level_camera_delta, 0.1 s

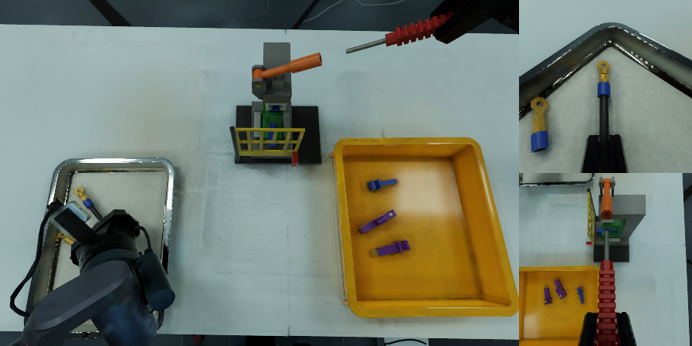R 218 261 261, -41 91 -1, 0 1 100, 16. L -309 581 65, -51 68 52, 72 0 70, 9. Camera 612, 1 96 29, 100 -1 0

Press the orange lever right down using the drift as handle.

R500500500500500500484 L502504501501500499515
